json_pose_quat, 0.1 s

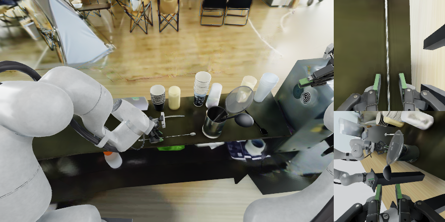R 545 -537 361, -4 88 -48, 28 -45 -85, 28. L 470 70 22, 7 -49 -87, -99 -16 1, 37. Camera -5 -6 868, 61 4 -79, 4 -100 -2
{"right": {"position": [0.545, -0.537, 0.361], "rotation": [0.508, -0.849, -0.134, -0.055], "gripper": 0.028}, "left": {"position": [0.470, 0.070, 0.022], "rotation": [0.168, 0.737, -0.626, 0.192], "gripper": 0.037}}

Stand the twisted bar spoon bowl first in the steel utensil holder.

{"left": {"position": [0.472, 0.065, 0.016], "rotation": [0.170, 0.736, -0.625, 0.197], "gripper": 0.036}}
